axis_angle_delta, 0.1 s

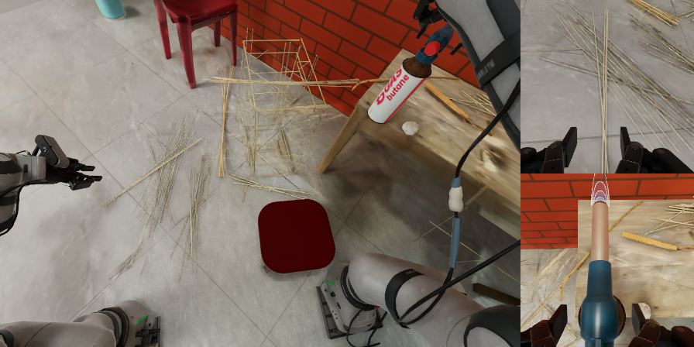R 450 -465 668, 31 -39 -87, -78 -62 1, 72. L 489 466 192, 32 -45 -83, -82 -57 -1, 51. Camera 66 -3 919, 43 -14 -89, -16 -98 8

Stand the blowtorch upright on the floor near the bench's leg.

right position: 0.0 0.0 0.0; rotation: 0.70 -0.49 0.52 0.1; gripper: 6.8
left position: 0.0 0.0 0.0; gripper: 5.0
